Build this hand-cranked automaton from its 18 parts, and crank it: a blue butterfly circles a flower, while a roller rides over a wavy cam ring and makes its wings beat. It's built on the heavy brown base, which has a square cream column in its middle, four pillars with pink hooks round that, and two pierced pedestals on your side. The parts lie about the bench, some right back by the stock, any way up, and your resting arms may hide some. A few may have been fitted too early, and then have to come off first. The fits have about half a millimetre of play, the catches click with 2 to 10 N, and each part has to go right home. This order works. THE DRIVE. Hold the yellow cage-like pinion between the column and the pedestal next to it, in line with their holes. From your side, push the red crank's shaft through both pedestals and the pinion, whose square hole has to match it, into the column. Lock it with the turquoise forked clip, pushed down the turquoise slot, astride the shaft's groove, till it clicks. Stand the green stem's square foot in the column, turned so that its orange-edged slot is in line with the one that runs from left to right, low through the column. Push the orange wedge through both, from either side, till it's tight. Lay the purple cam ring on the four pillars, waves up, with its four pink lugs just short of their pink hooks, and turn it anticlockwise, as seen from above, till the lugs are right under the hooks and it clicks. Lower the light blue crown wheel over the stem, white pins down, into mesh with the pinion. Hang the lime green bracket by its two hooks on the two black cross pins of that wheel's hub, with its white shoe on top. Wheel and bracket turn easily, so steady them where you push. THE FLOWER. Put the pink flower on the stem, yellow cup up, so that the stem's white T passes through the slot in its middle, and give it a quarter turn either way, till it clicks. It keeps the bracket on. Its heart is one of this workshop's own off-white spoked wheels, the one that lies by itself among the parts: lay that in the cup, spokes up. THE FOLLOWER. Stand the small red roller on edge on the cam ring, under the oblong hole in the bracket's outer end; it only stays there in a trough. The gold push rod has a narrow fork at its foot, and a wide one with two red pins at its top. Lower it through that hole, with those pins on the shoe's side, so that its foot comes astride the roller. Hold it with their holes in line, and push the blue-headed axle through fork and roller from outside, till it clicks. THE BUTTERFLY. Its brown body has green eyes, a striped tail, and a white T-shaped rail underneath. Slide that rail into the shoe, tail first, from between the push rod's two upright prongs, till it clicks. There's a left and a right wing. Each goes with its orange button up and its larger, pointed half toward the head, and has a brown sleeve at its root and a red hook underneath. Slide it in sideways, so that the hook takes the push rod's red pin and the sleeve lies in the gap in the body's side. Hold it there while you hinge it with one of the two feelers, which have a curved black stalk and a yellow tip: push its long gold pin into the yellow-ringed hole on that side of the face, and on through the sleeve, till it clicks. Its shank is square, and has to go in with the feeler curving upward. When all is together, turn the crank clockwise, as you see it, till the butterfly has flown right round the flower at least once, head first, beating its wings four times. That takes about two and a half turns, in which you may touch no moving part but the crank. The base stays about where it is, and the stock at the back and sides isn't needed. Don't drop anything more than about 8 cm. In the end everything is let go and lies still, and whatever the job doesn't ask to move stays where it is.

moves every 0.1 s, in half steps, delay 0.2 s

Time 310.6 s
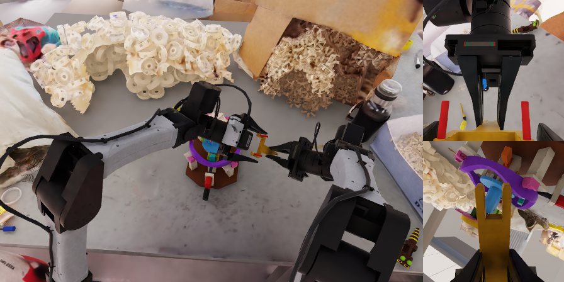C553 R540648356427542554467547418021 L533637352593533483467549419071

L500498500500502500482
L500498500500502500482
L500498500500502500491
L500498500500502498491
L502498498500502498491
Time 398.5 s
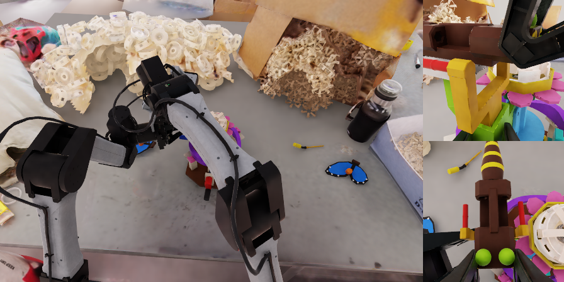C553 R484636380512578562598501481030 L484652385597499524524500403023

R507482523512504500490 L505494477506512501500
R498496502502498500490 L498498498500500500500
R498496502 L496500501498498500500
R498498500 L496500503
L496500503
L496500503
L496500503
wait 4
R498498500502498498525 L500498500498500500524
R500498500502498498525 L500498500498500500524
R499500496500498498518 L500496500500500498514
R500506486495498495500 L500492500
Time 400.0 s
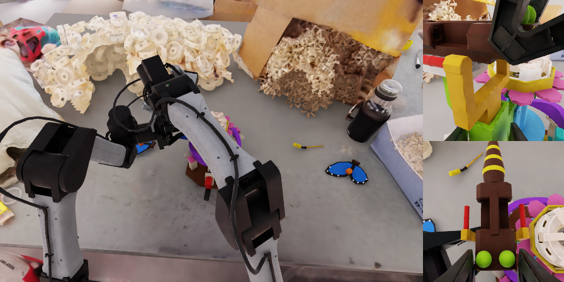C553 R484635381511577563598502480045 L484652385597500525525499403039

R500506482493498495500 L500490500
R502504484493498495500 L500490500
R503502477491498495500 L495488495
R500498472491498495500 L491486491504504497500
R501480465494502497500 L476490485504504499500
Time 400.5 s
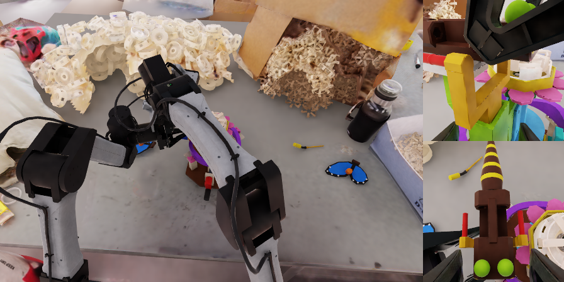C553 R484636382512577563598502480054 L484652385597500525525499403046

R500462460498504498500 L463492477504506499500
R523438459503512504500 L441512496501498504500
R543422458507520507500 L431524515499492508500
R586414462510530511500 L434546560494478515500
R615408468514538514500 L440572591489470522500
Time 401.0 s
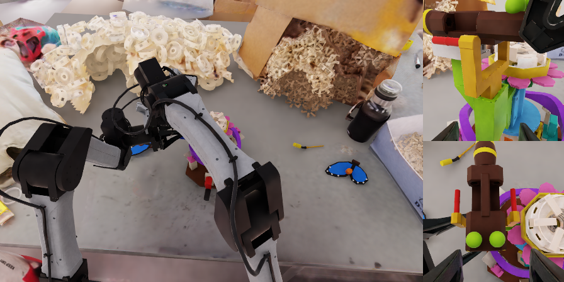C553 R485636376515580559598496480054 L478654384597500525525499403046

R641428483518546516500 L450592620484466528500
R652458491518548516500 L453618632476464534500
R645504494516546514500 L453632628471466536500
R633526500516542516500 L452632622469468539500
R627542501516542516500 L455616611473474538500
